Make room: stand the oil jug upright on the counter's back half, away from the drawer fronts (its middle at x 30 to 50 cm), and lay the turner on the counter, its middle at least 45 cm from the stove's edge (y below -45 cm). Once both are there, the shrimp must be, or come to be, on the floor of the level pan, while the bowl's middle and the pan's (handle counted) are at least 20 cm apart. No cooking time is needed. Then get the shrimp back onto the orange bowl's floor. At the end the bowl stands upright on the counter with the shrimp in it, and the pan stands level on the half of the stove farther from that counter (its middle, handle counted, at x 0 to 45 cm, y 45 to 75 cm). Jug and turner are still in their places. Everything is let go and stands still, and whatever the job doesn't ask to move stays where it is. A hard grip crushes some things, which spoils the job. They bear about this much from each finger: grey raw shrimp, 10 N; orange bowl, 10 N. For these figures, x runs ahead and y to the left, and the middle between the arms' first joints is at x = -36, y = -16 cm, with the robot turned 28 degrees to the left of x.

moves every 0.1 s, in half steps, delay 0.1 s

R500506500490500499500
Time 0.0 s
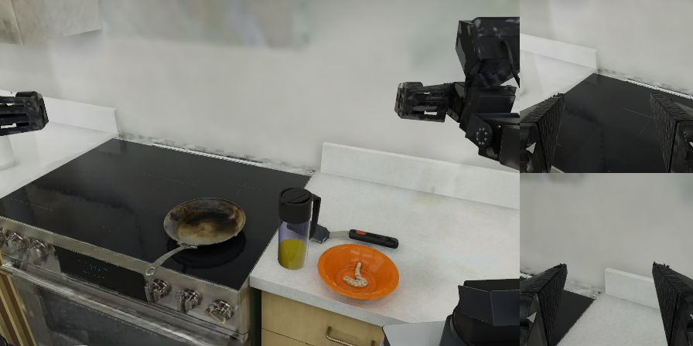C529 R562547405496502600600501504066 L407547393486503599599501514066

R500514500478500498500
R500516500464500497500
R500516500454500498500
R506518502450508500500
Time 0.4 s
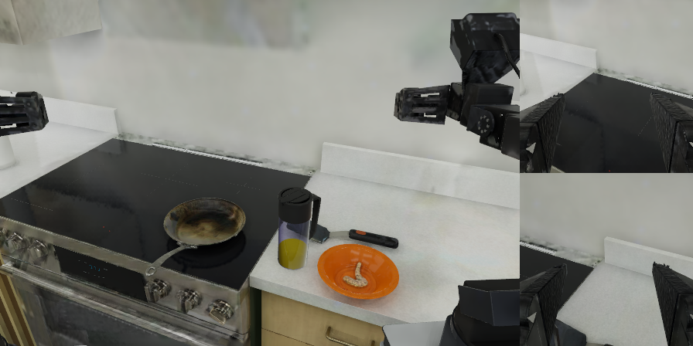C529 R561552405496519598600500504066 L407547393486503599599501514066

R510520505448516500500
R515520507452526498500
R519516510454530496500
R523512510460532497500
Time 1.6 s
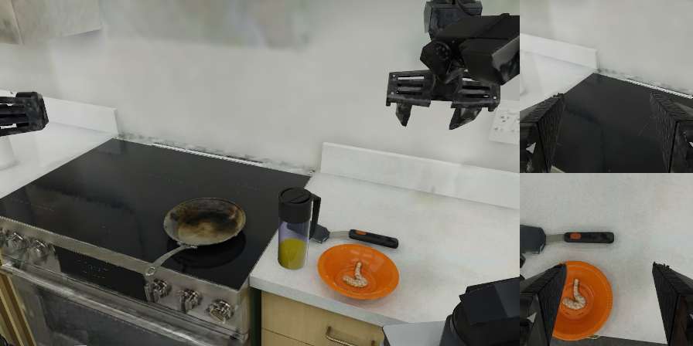C529 R567564406521571567596497472066 L407547393486503599599501514066

R498482504
R498486504
R500490502
R500494502
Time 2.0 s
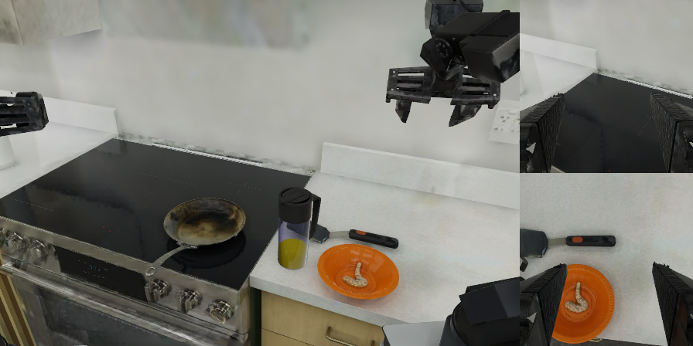C529 R567562406521570568596498472066 L407547393486503599599501514066

hold
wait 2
R499518512494488498500
R496538526490478495500
R498572544483466491500
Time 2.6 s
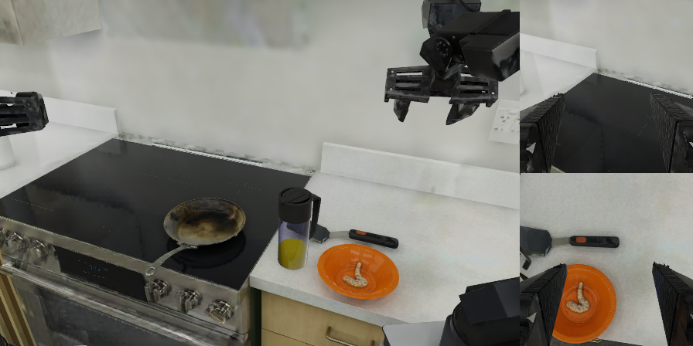C529 R566563408518571568597497477066 L407547393486503599599501514066

R497600556477456488500
R497616562473448490494
R495622562471444490494
R492616566471444492494
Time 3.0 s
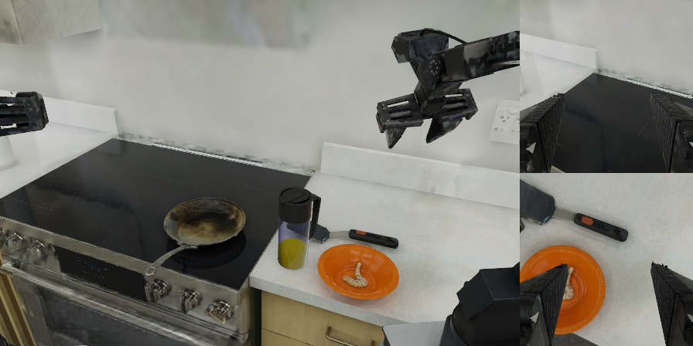C529 R565579418505579561598485511062 L407547393486503599599501514066

R490614567471444492500
R490614567469444491500
R492610568471444492500
R493612564469442489495
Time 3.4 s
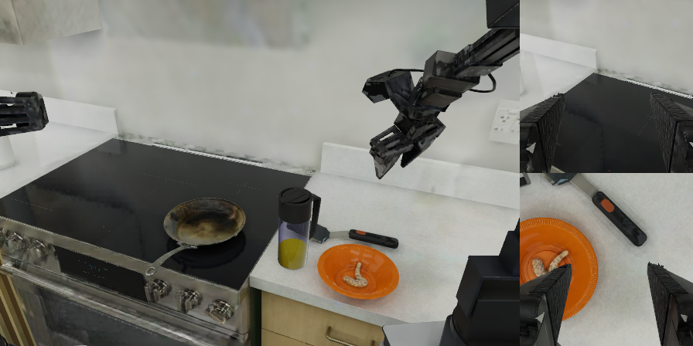C529 R563600430491590544584483551058 L407548393486503599599501514066

R495608564469442487495
R495608564471442488495
R493608564471440488500
R493602558473444488500
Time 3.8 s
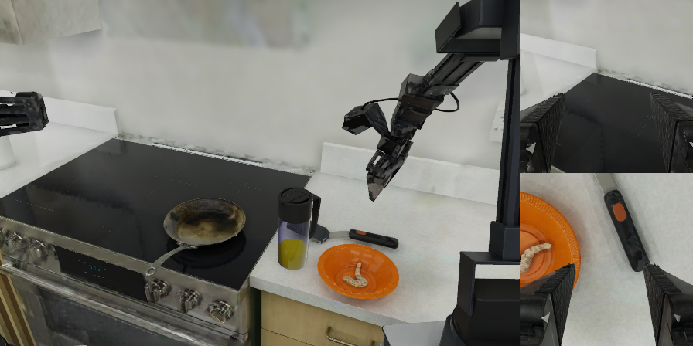C529 R562621442487597522557489581052 L407548393486503599599501514066

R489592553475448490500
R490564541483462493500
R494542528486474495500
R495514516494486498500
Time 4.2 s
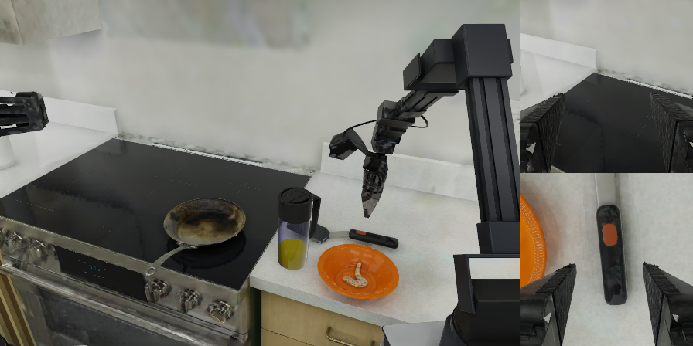C529 R561637451490599504531499595051 L407548393486503599599501514066

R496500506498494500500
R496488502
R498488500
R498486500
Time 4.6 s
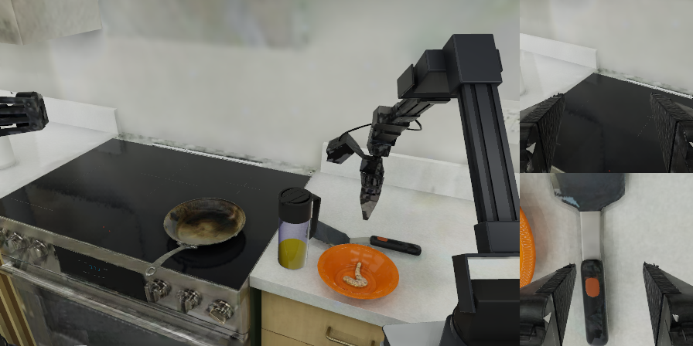C529 R561640453491600502527501596051 L407548393486503599599501514066

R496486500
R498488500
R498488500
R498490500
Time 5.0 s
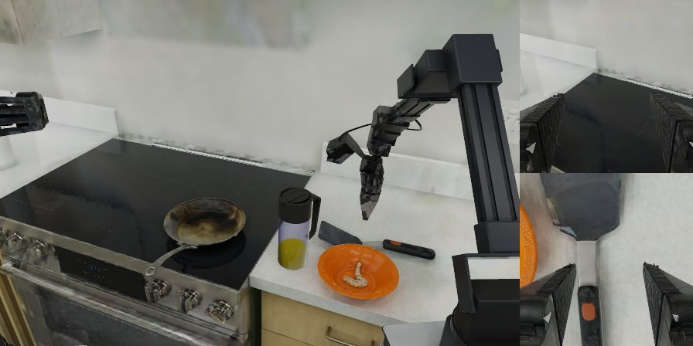C529 R560640452491600501527501596051 L407548393486503599599501514066

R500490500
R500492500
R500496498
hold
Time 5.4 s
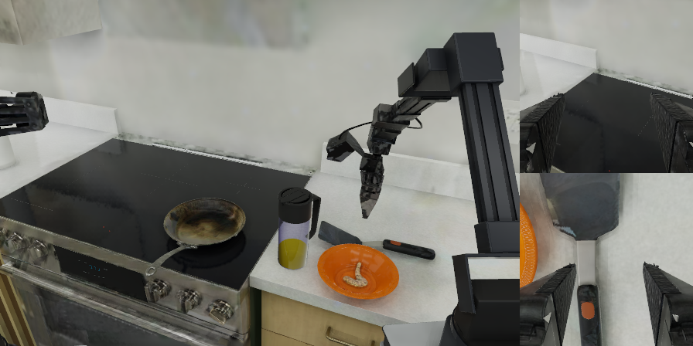C529 R560638452490600502527501596051 L407547393486503599599501514066

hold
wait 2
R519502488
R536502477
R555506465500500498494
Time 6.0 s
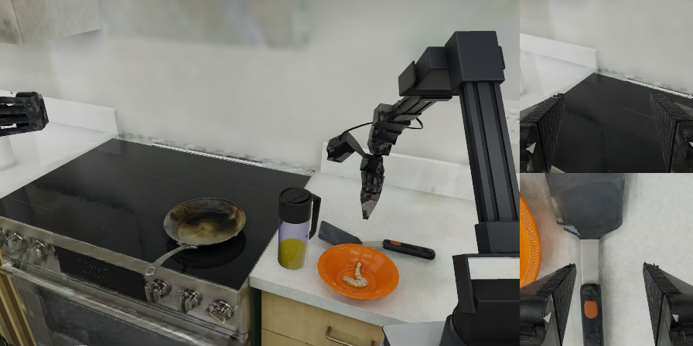C529 R561638451490600502525501597051 L407548393486503599599501514066

R570506460500502496494
R576508454
R572510452498502496500
R549538466
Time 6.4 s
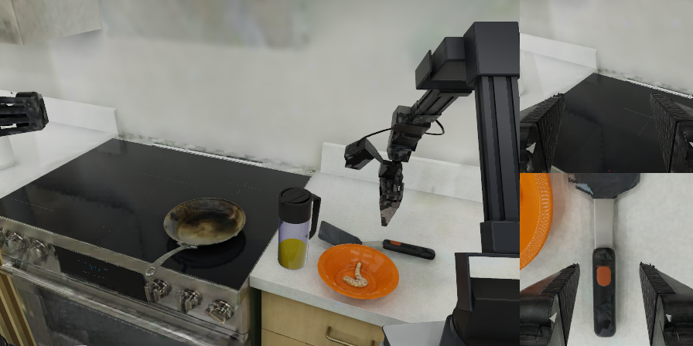C529 R571639444492600502525500597045 L407548393486503599599501514066

R524570478
R507592487
R501602486
R501586488494500499500
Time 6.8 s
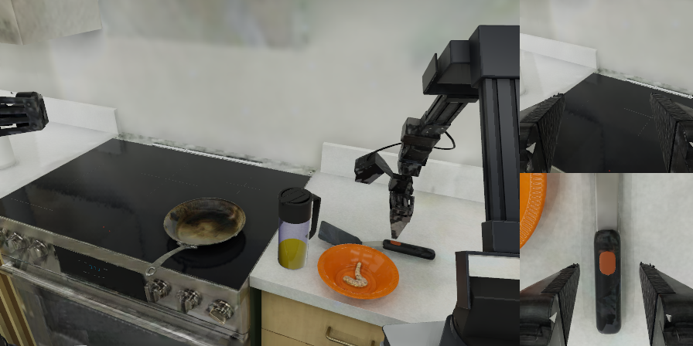C529 R575647442493600503526499597045 L407548393486503599599501514066

R501570490
R500546496
R500528496
R500518498
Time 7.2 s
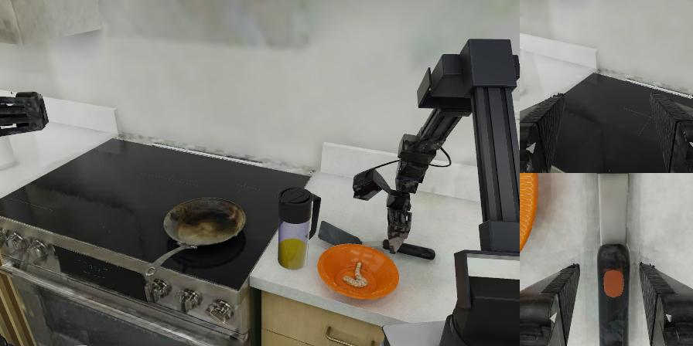C529 R576656440493600502526500597045 L407548393486503599599501514066

R498518496
R500518496498500500460
R500518496498500500460
R501516494496500500469
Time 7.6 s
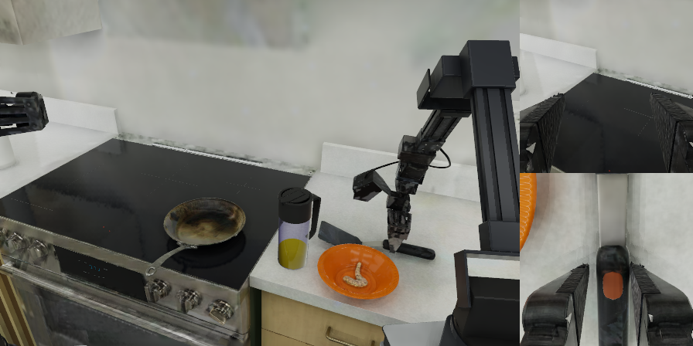C529 R576656441493600502526500597028 L407548393486503599599501514066

R499512494496500500475
R499512492496500500475
R499512490496500500476
R510494499
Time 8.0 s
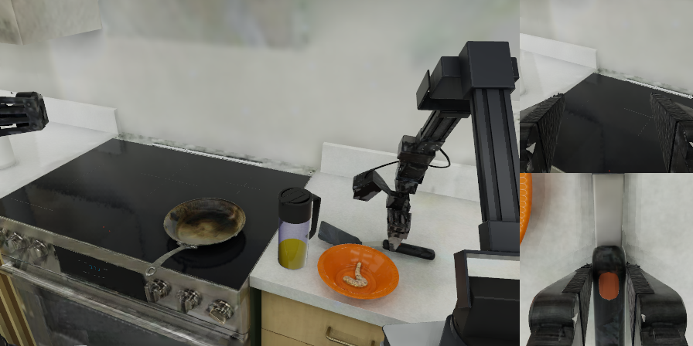C529 R576656441493600502526500597025 L407548393486503599599501514066

R522478506
R531452511
R543430514
R541424515
